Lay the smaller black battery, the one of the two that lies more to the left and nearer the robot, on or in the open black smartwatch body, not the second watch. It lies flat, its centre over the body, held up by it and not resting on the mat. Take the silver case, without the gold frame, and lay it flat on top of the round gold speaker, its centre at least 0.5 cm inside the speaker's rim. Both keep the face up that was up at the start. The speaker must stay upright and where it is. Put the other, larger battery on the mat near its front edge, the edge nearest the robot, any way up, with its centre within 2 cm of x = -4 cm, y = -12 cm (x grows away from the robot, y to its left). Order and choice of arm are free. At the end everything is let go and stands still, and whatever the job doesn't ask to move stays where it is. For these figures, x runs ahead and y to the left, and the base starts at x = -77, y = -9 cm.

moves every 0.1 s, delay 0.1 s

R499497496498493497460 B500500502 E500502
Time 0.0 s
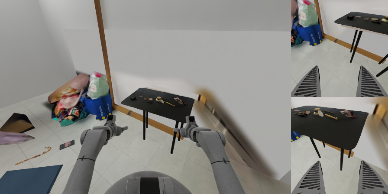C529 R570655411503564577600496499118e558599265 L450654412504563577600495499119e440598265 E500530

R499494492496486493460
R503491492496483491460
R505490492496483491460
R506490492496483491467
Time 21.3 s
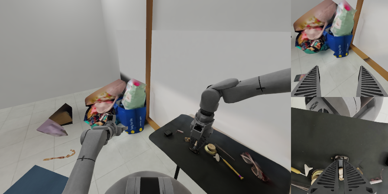C530 R567641359499600501424499564013e615520298 L448654413505563577600495497119e434599266 E500530

R500503500
R500502500
hold
hold
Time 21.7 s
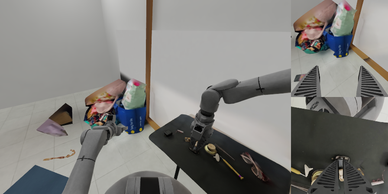C530 R568642359499600501423499564013e615520298 L448654413505563577600495497119e434599266 E500530

hold
R499500500500499500529
R500499500500499500529
R500494501500500500517
R501488502
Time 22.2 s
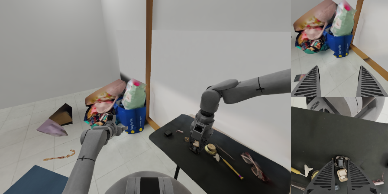C530 R568641359500600501423499564039e615520298 L448654413505563577600495497119e434599266 E500530

R509488508500497501500
R516490514500494501500
R524494521501491500500
R525496523501490500500
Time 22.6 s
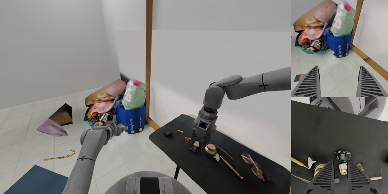C530 R574638364499600501418499557040e615519298 L448654413505563577600495497119e434599266 E500530

R522498519500492500500
R511499511500496500500
R508501509500496500500
R510501510500495500500
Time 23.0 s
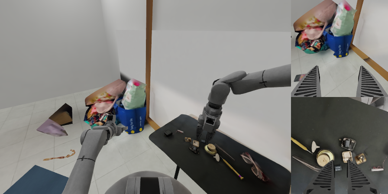C530 R581638369499600501414499550040e614520299 L448654413505563577600495497119e434599266 E500530

R511501510500496500500
R508500508500496501500
R506500507500497501500
R504500505500498500500
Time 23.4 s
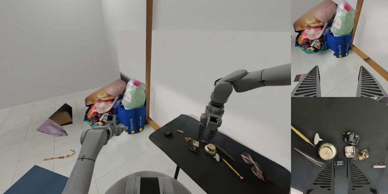C530 R585638372498600501411498546040e612521301 L448654413505563577600495497119e434599266 E500530

R502500504
R501501504500498500500
R501503504
R501504503500498500500
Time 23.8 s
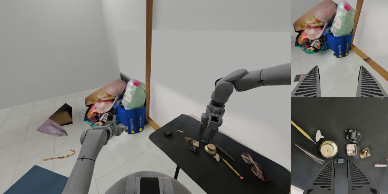C530 R587639373499600501410499543040e611522302 L448654413505563577600495497119e434599266 E500530

R501504503
R500503503500498500500
R500501502
R499500501
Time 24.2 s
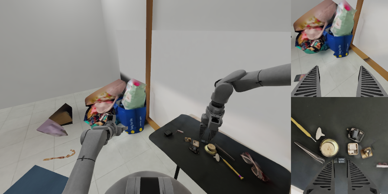C530 R588640373499600501409499542040e611523303 L448654413505563577600495497119e434599266 E500530

R498499502
R498499502
R498499502
hold
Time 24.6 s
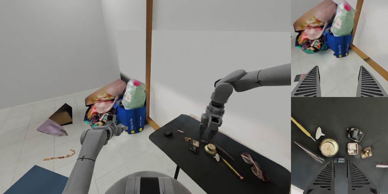C530 R587640374499600501409499542040e610523303 L448654413505563577600495497119e434599266 E500530

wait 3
R500505500
R499508500500499501500
R500508500
R500507500
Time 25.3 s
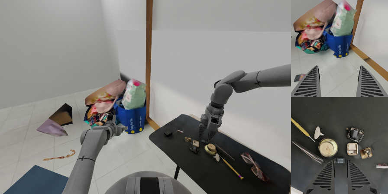C530 R587642374498600501409498541040e610524304 L448654413505563577600495497119e434599266 E500530

R500507501
R500506501
R500506500500499499500
R500506500
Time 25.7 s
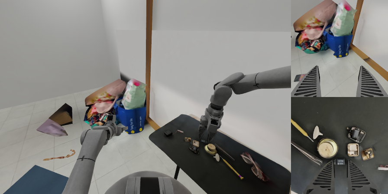C530 R587644374499600501408498540040e610525304 L448654413505563577600495497119e434599266 E500530

R500504501
R501503501
R501501501
hold
